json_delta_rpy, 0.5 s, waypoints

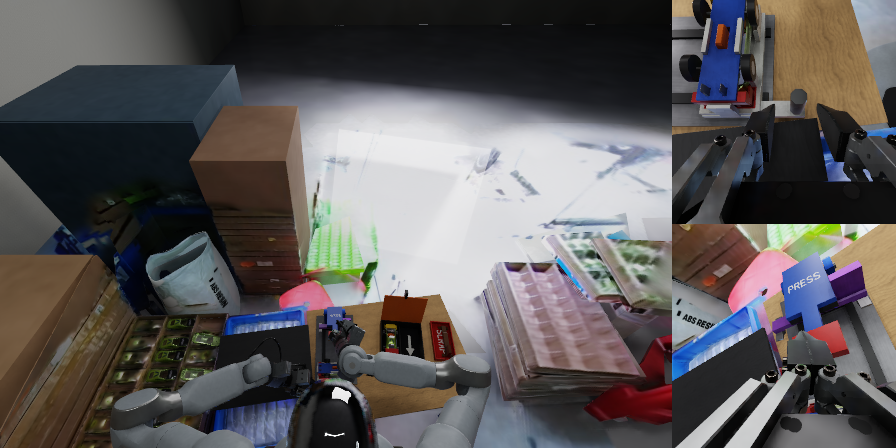R 497 6 248, 67 21 -71, -21 -87 -45, 0. L 316 89 129, 3 -64 -77, -100 -4 -1, 40. Camera -68 -8 1436, 71 1 -71, 1 -100 0

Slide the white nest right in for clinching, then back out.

{"right": {"position": {"x": 0.0, "y": 0.1, "z": 0.0}, "rotation": {"roll": 0.1, "pitch": 0.0, "yaw": -0.1}}, "left": {"position": {"x": -0.7, "y": -17.3, "z": -24.2}, "rotation": {"roll": 0.2, "pitch": 0.3, "yaw": 0.0}, "grip": 0.37}}
